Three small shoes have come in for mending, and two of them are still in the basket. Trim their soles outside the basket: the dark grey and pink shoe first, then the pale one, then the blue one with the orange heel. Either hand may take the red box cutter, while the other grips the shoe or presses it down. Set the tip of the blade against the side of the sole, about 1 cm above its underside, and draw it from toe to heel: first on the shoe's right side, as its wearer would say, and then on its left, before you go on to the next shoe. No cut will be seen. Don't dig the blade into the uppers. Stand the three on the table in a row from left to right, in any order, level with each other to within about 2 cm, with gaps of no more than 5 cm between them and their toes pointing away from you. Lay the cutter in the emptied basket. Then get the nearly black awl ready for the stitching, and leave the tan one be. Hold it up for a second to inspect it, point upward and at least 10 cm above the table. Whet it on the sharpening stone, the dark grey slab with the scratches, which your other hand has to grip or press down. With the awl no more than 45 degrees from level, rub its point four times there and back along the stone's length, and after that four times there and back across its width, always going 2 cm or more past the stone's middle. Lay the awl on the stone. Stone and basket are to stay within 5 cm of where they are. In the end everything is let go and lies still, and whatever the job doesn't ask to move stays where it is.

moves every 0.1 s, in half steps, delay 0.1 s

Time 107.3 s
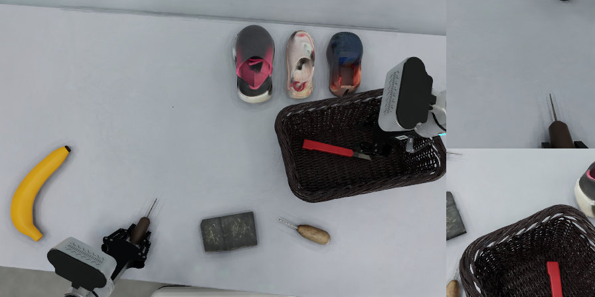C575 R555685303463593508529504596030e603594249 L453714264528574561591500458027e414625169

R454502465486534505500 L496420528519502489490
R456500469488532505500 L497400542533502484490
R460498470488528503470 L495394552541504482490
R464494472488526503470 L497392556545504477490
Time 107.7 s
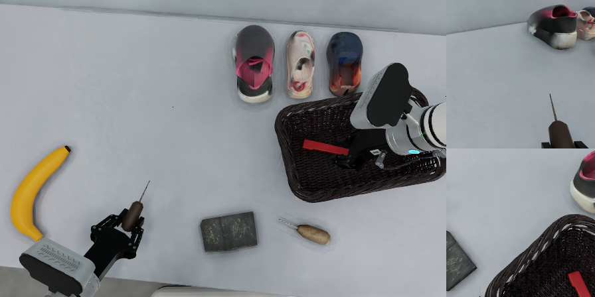C575 R545685296462592508553515583024e604593247 L453696271535559573591499458027e406619170

R458492472488530503483 L495392558547504477490
R454492469486536503500 L498392560549504477490
R448492463484542505500 L502392560551506477490
R444494461482548507500 L503392558551506477490
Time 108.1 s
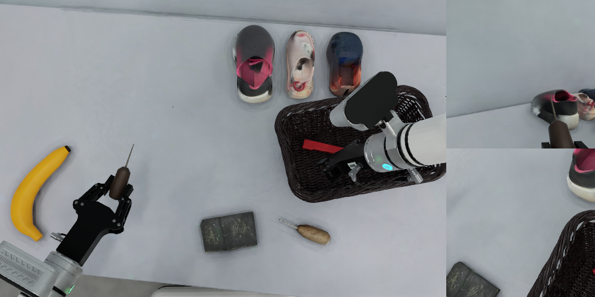C575 R536684289462592507574526562000e604590248 L452674283544524587590497456027e396617179

R441502459482546507500 L505394556551506475490e513548549
R439506460482546505500 L505398556549504475490e523554553
R435512456480548507500 L505406550543502479490
R431516456480546507500e477542515 L505412546539504480490
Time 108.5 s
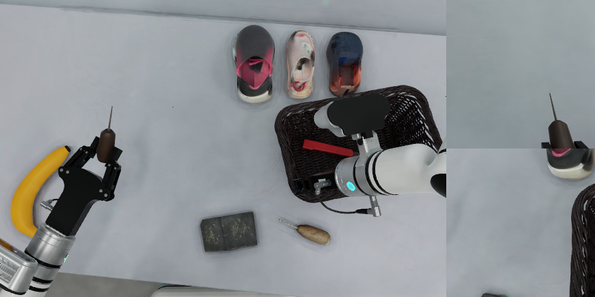C575 R525685281461592509591536523000e601591250 L452653294547486587588498452027e398625190

R433528452480546507500e471562512 L503422542533504482490
R431538450478548507500 L504426540531502484490
R439550452480540507500 L502420540533502484490
R445556459484534507500 L503412544535504482490
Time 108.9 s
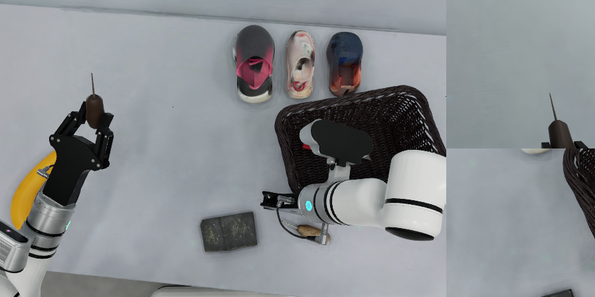C575 R511693272461591511589541478000e595603252 L452636303545457578587500450027e403633205

R466560470490520505500 L505416542535504482490
R483560483496506502500 L506424538533504482490e549524579
R494548494 L506442528523502487490
R496536496e491534483 L507460518515502491490
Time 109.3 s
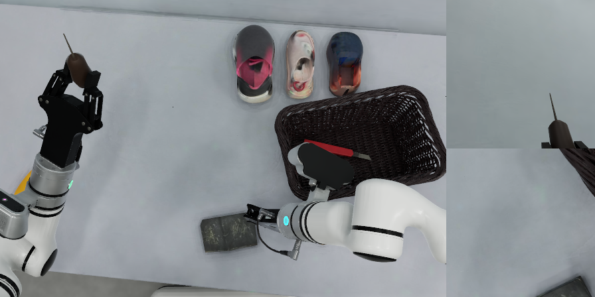C575 R507703269460591511585541468000e591614250 L452623310540438568586500449027e409637217

R496518498e495524486 L502480508508502496490
R498508496 L500490502
hold
hold
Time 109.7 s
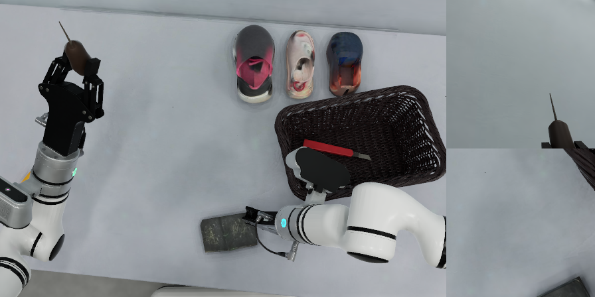C575 R507706268460591510585541468000e590617248 L452620312539434564586501448027e412638221

hold
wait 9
L504508496496502506490
L505518490493502512490
R500502500 L511540477483506525490
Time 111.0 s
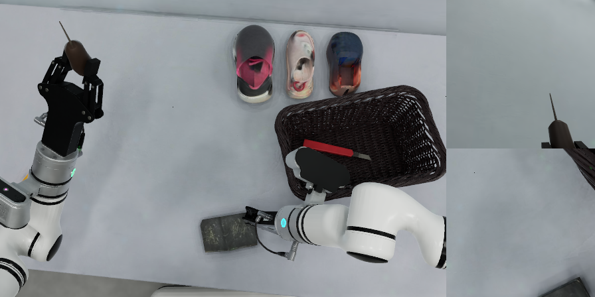C575 R507706268460591510585541468000e590618248 L453620311541436564585502448027e410637220

R500504500 L516556467476510535490
R500506500 L522576459471508546490
R500508498498500500500 L529590452467506552490
R500510498 L537600452465504554490
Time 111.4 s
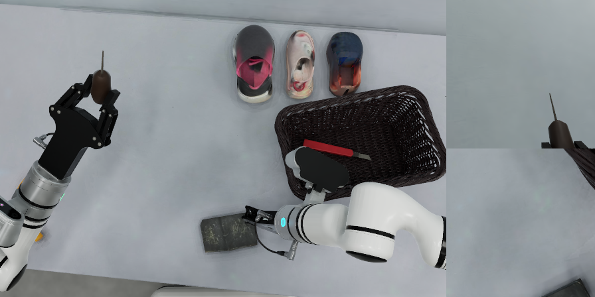C575 R507707269460591510585541468000e590618248 L459634303562466571578517440027e396628207

R500508498 L539604454465502554490
R500508498498500500500 L535602454465504552490
R502508496 L531596456463506552490e472448466
R502508498498500500500 L527590456461508550490e471450490
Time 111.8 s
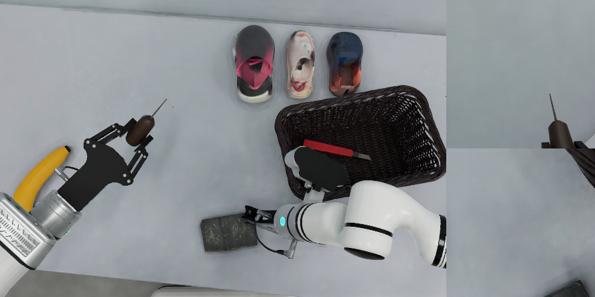C575 R507709269460591510585541467000e590618248 L467652296569505573569528433027e388617199

R500508498 L522584459463508550490
R500506498498500500500 L517582455463512550490
R500506496 L517576455463516548490
R500508498498498500500 L513570455463518546490
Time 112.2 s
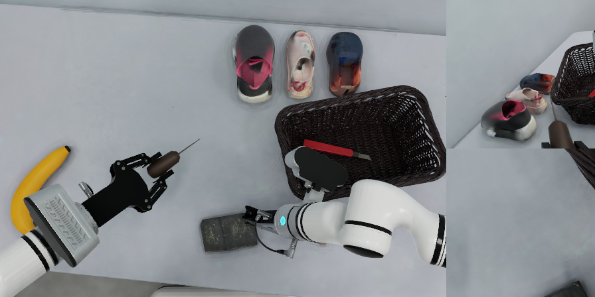C575 R507710269459591509585541467000e590619248 L472670286563549560554528420027e383608206

R500508498 L513560455463520546490
R500506500 L509554451465522546490
R500506498498500500500 L509548447467524546490
R500508496 L509548445465524544490
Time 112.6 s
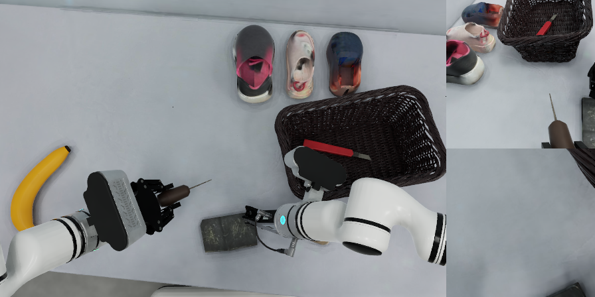C575 R507711269459591508585541467000e589619248 L473684275547582533535517408027e386599234

R500510498 L513546443466524542490
R500512498 L511542449472522538490
R502514498498500502500 L511538453476520531490
R502516498 L508534467483514521490
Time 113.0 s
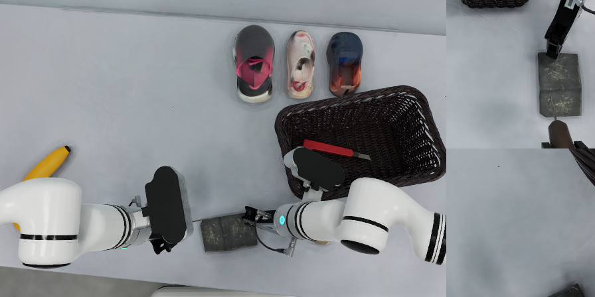C575 R507713269459591507585541467000e589620247 L473694264523597507518502402027e403596258

R502516498 L507532478491510513490
R500514496 L501526486494504506490
R500512496 L502518492
R500508498 L500514496
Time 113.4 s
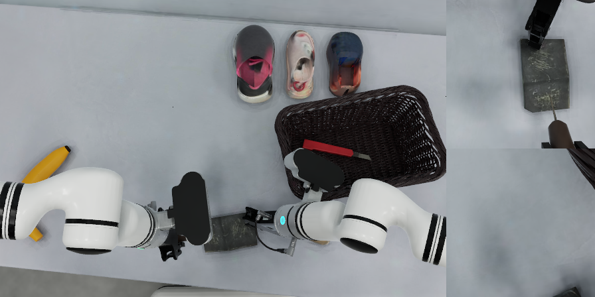C575 R507716268458590507585542467000e588621247 L474700261515599499513497401027e412599263

R500506498 L498512496
R500506498 L500510496
R500506498 L500508496e500518494
R502508498 L498508496e498520492
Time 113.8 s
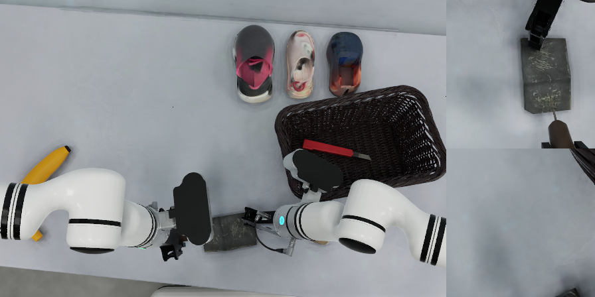C575 R506717269457590507584542467000e588621246 L474702261515599499513497401027e412600263

R506510498 L498510496
R508510496 L500508496
R510508495 L500504496
R512508495 L498502496
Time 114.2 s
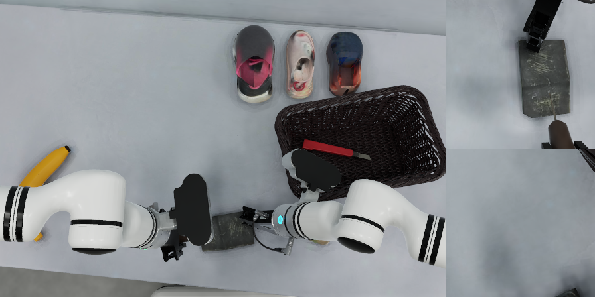C575 R505717269456590507584543467000e588622246 L475703261516599499513497401027e412602262

R512508495e500508494 L498502498
R512508495e500508494 L498502498
R510510493 L498502498
R510508495
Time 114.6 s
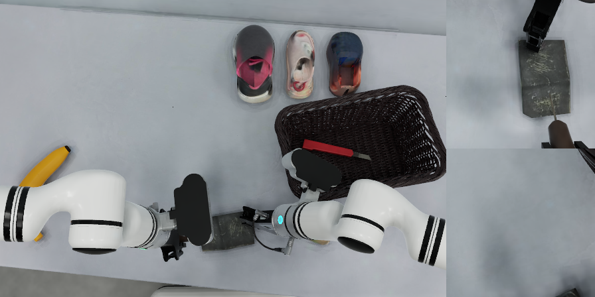C575 R505717269456590507584543467000e588622246 L474703261515599499513497401027e412602262

R512508495
R512508495
R512508495
R512508495
R512508495
R512508495
R508506496 L496506500498500504490
R506504498 L494512500498502506490
R506504498 L496512502500502506490
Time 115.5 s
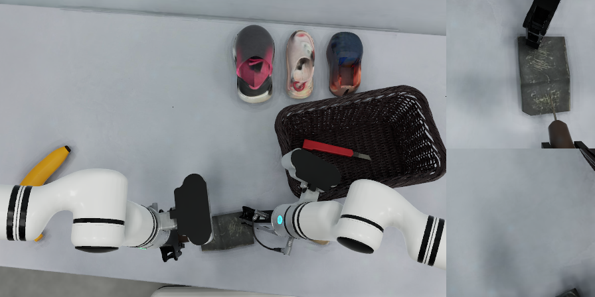C575 R505717269457590507584543467000e588622246 L474704260514599498513496401027e413603262

R506504498 L496512502500500506490
R506504498 L496510502
R506504498 L496508502500500504490
R506504498 L512504503
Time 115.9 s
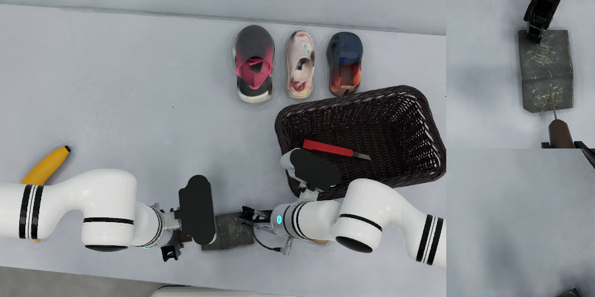C575 R505717269457590507584543467000e587622246 L473706261510599498513497401027e416604263

R506504498 L528502506e528520504
R506504498 L555500511e549522509
R506504498 L571500512500500500490
R506504498 L563498508
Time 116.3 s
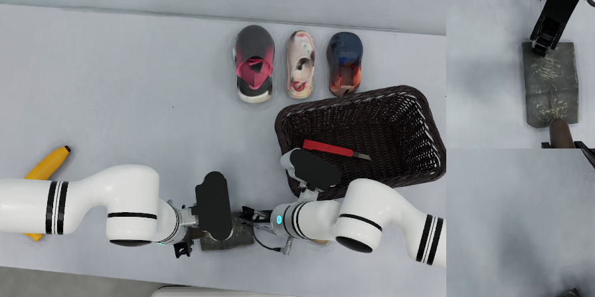C575 R505717269457590507584543467000e587622246 L480707262509600498513497401027e422607264

R506504498 L548498505500502502490
R506504498 L508500502
R506504498 L480498495
R506504498 L445500493
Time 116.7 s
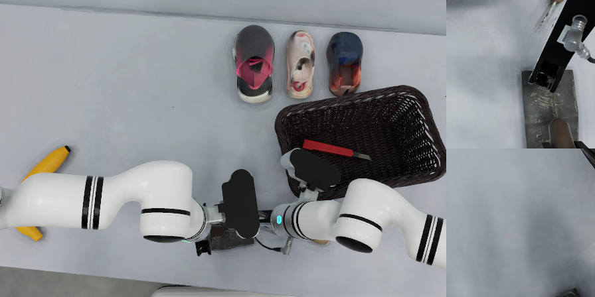C575 R505717269457590507584543467000e587622246 L486707263508600498512497401027e429608266

R506504498 L429500492
R506504498 L436500494500498504490
R506504498 L452500497
R506504498 L492500502
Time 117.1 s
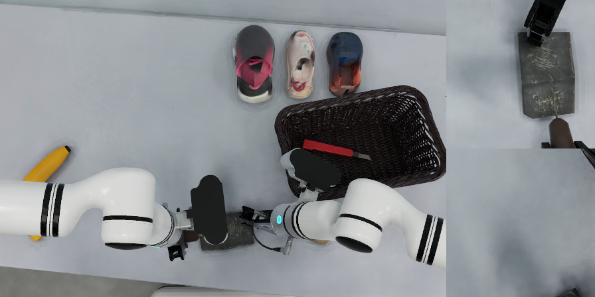C575 R505717269457590507584543467000e587622246 L474707260507600497513497401027e420606264

R506504498 L521502509
R506504498 L555500513
R506504498 L571498512500502502490
R506504498 L565498508
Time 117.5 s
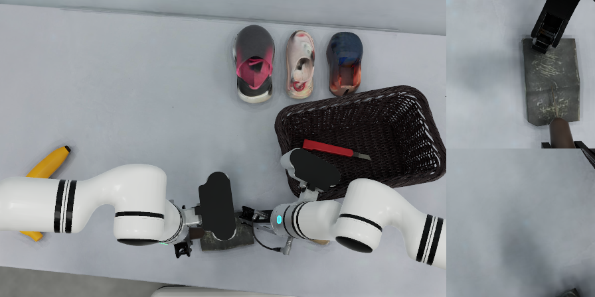C575 R505717269457590507584543467000e587622246 L479708262505600498513497401027e424607265

R506504498 L548498505e544514501
R506504498 L508498502e506510496
R506504498 L478500495
R506504498 L445500493500498502490
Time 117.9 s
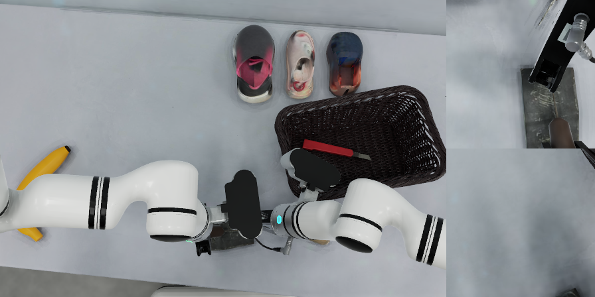C575 R505717269457590507584543467000e587622246 L485707262505600497512497401027e430609265

R506504498 L429500492
R506504498 L438500494500498502490
R506504498 L452502497
R506504498 L492500504500500502490
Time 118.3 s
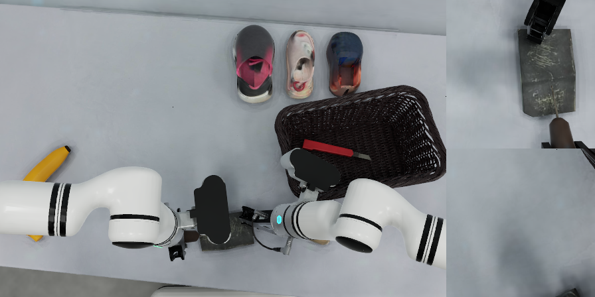C575 R505717269457590507584543467000e587622246 L474708260504600497512496401027e421608264

R506504498 L521500509
R506504498 L555500511
R506504498 L571498512
R506504498 L563498508500502502490
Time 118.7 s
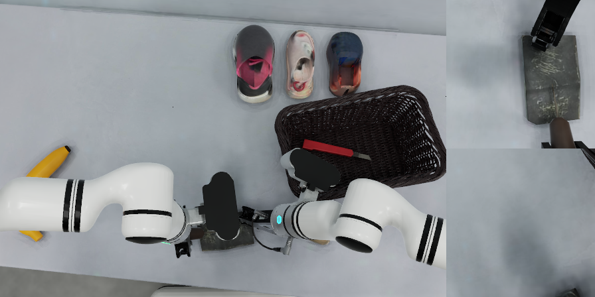C575 R505717269457590507584543467000e587622246 L479708262503600497513496401027e426608265

R506504498 L547498507
R506504498 L510498499
R506504498 L480498495
R506504498 L445502493
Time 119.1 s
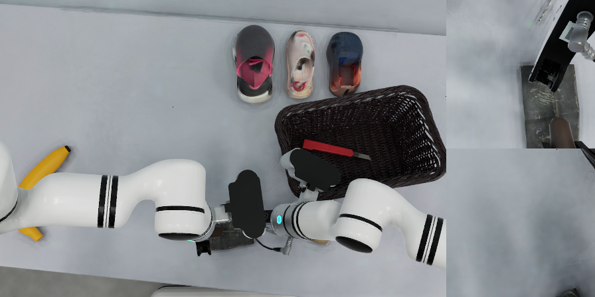C575 R505717269457590507584543467000e587622246 L485708262502600497512496401027e432609266

R506504498 L430502494
R506504498 L436500494500498504490
R506504498 L452500497
R506504498 L492500502e494508494
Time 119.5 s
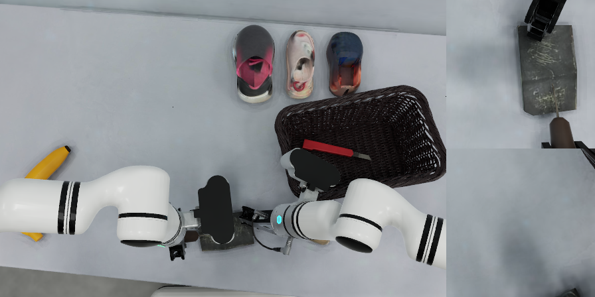C575 R505717269457590507584543467000e587622246 L473708260501600496512496401027e424608264

R506504498 L521500509e522512501
R506504498 L555500511
R506504498 L571500512500500502490
R506504498 L565498508
